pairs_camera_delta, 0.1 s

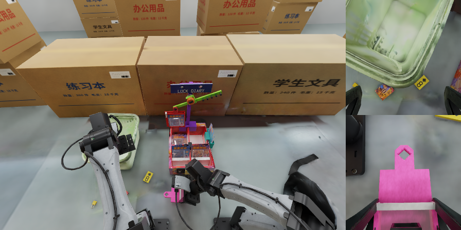R 40 370 679, -57 60 57, 5 -66 75, 64. L -234 147 621, -16 31 94, 92 -30 25, 98. Camera 822, -2 -68 -73

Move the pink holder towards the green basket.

R: position x=-22 y=-9 z=+14 rotation rx=+5.8 ry=-3.0 rz=+3.2 grip=-11 | L: position x=+0 y=+0 z=+0 rotation rx=-0.1 ry=+0.0 rz=+0.0 grip=+1
